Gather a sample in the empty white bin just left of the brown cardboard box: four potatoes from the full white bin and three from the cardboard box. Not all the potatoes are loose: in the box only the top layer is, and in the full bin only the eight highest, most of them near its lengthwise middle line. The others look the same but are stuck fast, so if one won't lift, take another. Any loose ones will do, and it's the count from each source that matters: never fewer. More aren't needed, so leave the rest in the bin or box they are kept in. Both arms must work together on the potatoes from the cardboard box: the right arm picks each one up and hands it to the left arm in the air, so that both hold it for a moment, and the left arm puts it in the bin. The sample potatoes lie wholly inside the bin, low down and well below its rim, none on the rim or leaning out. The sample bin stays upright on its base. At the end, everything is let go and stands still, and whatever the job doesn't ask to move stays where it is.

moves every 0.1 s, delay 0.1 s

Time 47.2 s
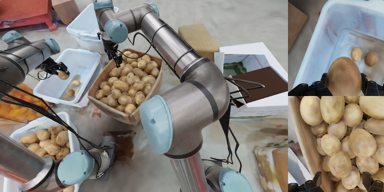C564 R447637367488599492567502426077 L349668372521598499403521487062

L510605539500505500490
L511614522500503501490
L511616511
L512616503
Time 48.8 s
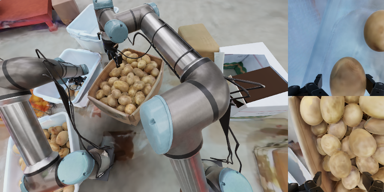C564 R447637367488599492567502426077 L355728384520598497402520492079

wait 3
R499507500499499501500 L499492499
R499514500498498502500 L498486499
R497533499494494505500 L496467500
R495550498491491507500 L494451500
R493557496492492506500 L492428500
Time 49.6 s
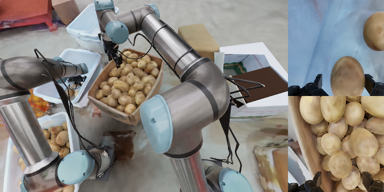C564 R447640367487599490568502427077 L355725384520598497402520492079

R493557494494494504500 L490409501
R493549494496496502500 L488393501
R494541494498498501500 L487384501
R496529495 L487388500
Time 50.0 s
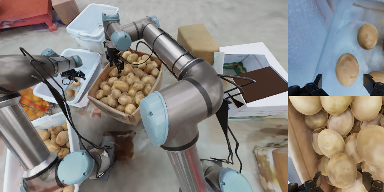C564 R445652366483597484572501431077 L353705385521598497402520492079

R497520496 L488394500
R498512497 L490415500
R498508498 L492434499
R499505499499500500460 L495457499
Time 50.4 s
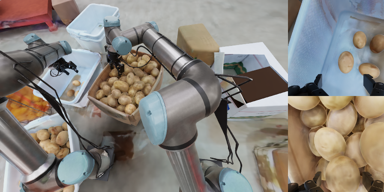C564 R445657365483597483573501431077 L351680385521598497402520492079

R499503499499500500460 L497474499
R500502499500500500460 L498486499
L498492500
R500499500500500500460 L498496500
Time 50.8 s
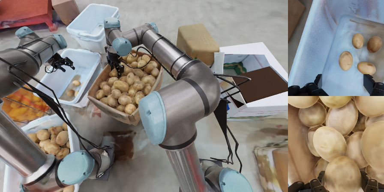C564 R445658365483597483573500431064 L350672385521598497402520492079

R500499500500500500460
R500499500500500500460
R500499500500500500460 L500502500
L500503500
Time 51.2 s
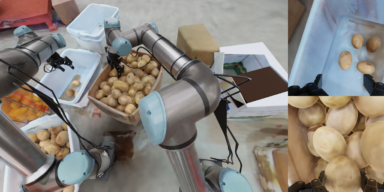C564 R445658365483597483573500431063 L349671385520598497402520492079

L501503500
L501503500
L501503500
L501502500
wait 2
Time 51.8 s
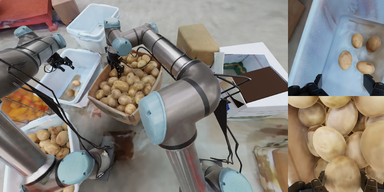C564 R445658365483597483573500431063 L349672385520598497402520492079

hold
R500493500 L502494497
R500487501 L503489494
R500475500 L509474486499502497500
R500465501 L513459478499504495500
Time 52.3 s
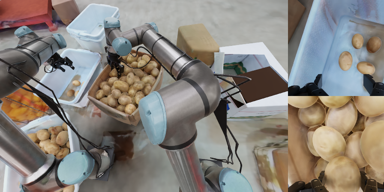C564 R445658365483597482573500431063 L350671384521598497402520492079

R500445501501501501490 L520440468498507490500
R500428501 L525425459497510486500
R496416493500511507490 L529413453495513482500
R492410486499519512490 L531405449495515479500
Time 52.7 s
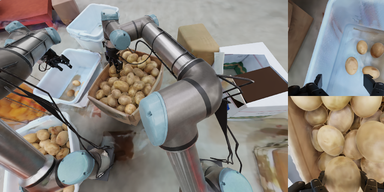C564 R444650365483597482573500431063 L353662379526597494403525495079

R485418470498530518490 L535403445494517477500
R479428457498538523490 L537403442494517476500
R472448443497544526490 L543409436494518476500
R467464432497547529490 L548415431494517475500
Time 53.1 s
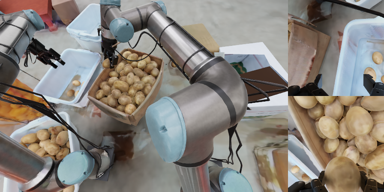C564 R441629359467594487555508417063 L362638365543589484411544507079

R464477425497549530490 L554427424494517475500
R462486419497549531490 L560438419493517475500
R462490417497550532490 L565453415493518475500
R463492416496550532490 L569466412493518475500
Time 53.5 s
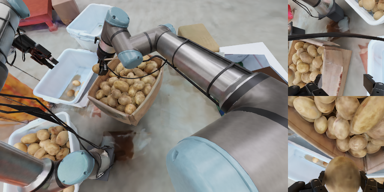C564 R432623343444583504515515402063 L375620347557577472423562516079

R463493415496550532490 L571478411494517476500
R463493416496550532490 L572486411494516477500
R465493419497545530490 L567491418495514481500
R467493422498540527490 L561494425496511485500
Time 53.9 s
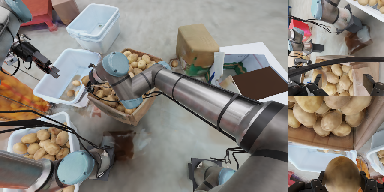C564 R422623323432568528471511405063 L391614326566563458440577522079

R473493436498529520490 L548496441497508489500
R479494450499520514490 L537498455498505493500
R487496467499512509490 L524498471499503496500
R493497481500507505490 L514499483
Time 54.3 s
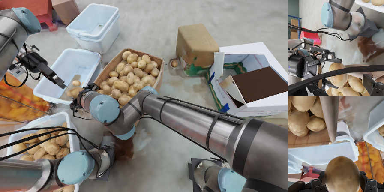C564 R414622307431556546445502416063 L404613311568555451450583524079

R497498490500503503490 L507499491
R499498496 L504499495
R499498499 L502499497
R500498500 L501499498
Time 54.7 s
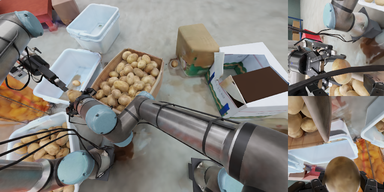C564 R413622303431554549442500418063 L406613308568553450451584524079

hold
hold
hold
hold
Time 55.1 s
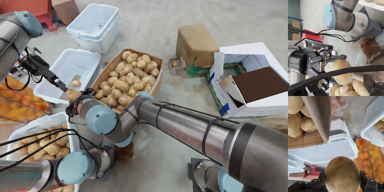C564 R413621303431554549442500419063 L406613307568554451452584524079

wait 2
L503503499
L506506497
L515515492
L524522487500499501500
L529525483
L531526481
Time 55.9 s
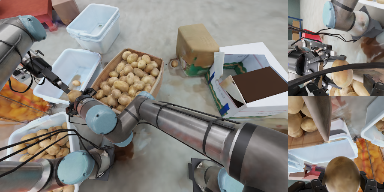C564 R413621303431553549442500419063 L409615306569554451451584524079

L527523482
L523519485
L515513489
L510508493
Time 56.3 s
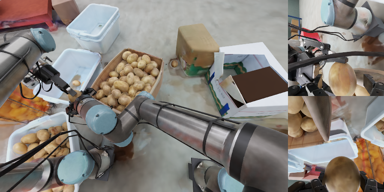C564 R413621303431554549442500419063 L416621301569554451451584524079

L505504496
L503502498
L501501500500500500460
L500500500500500500460
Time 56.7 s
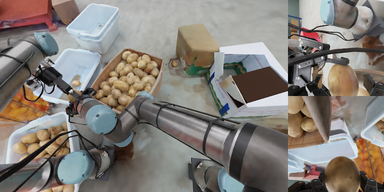C564 R413621303431554549442500419063 L418622300569554451451584524079

L500500501500500500460
hold
L500500500500500500460
L500500500500500500460
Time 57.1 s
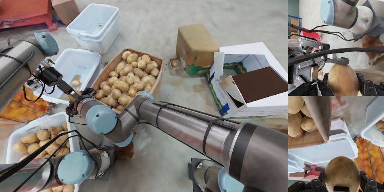C564 R413621303431553549442500419063 L418622300569554451451584524054

L500500500500500500460
L500500500500500500460
L500500500500500500460
hold
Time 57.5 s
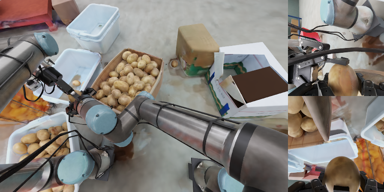C564 R413621303431554549442500419063 L418622300569554451451584524053

R500500500500500500525
R500499499500500500525
R504496497500500500525 L494501504
R509493494500500500525 L488502508
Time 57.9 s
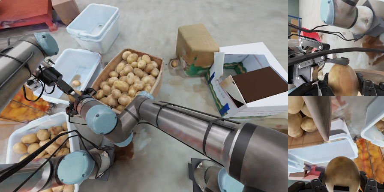C564 R413621303431553549442500419064 L418622300569554451451584524053

R523483486500501499523 L471505520501501500490
R536477480499501499506 L456507530502502501490
R549473488497503495500 L437510544507505502490
R559472498494504492500 L422513555512509503490
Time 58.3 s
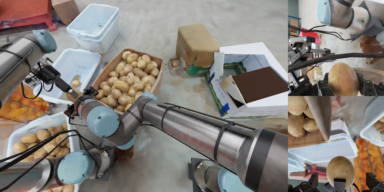C564 R417617301431554549442500419088 L412623304568555451451583525053

R561480522490507486500 L412517565517513505490
R560489543487509482500 L407519571521516506490
R555499562484511478500 L406522577524517507490
R551504574482512475500 L407524581525518507490
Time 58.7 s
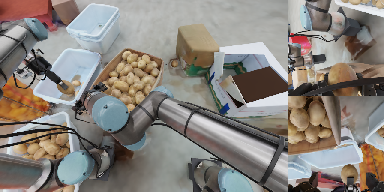C564 R431612304440563548438500422088 L393627319562563453451578539053

R548508581480513473500 L409528583526519508490
R547511585480514472500 L411531585526519508490
R546513587479514472500 L416541583526519508490
R545513587479514472500 L420550581526519508490
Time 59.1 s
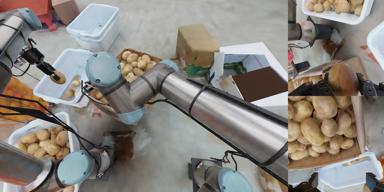C564 R442613323460581542430503429088 L372633339551576459455564562053

R545513587479514472500 L432568571525519508490
R545513587479514472500 L442583562524519508490
R544521585480513472500 L459598545521516507490
R543528582480513473500 L474609531518514505490
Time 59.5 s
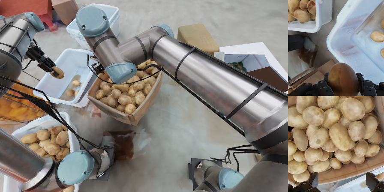C564 R453616345485594530423508437088 L355648357540586469462546580053

R536542567483512476500 L490617514512509504490
R529553553485510479500 L503620502508506502490
R520552535489507485500 L511622494504503501490
R513547521492505490500 L517622489
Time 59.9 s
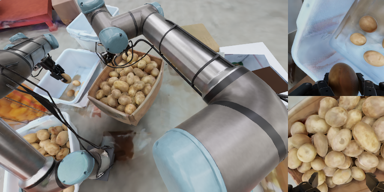C564 R461623360505598518420514442088 L351671363535591477468535588053

R508533512495503494500 L519619487
R505521506497502497500 L520615486
R503512503 L518599487
R502507501 L516585488
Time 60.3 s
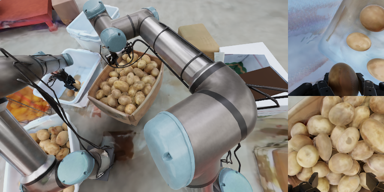C564 R464633366513598511419517444088 L355704360534591478469533589053

R501504500 L512565491
R501503500 L509549493
R501503500 L506532495500500500519
R501502500 L504520496500500500519
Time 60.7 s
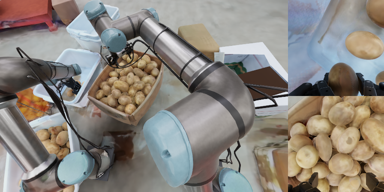C564 R464634366514598511418517445088 L358721358534591478469533589053

L502512498500500500519
L501506498500500500519
L500504499500500500517
L500502499
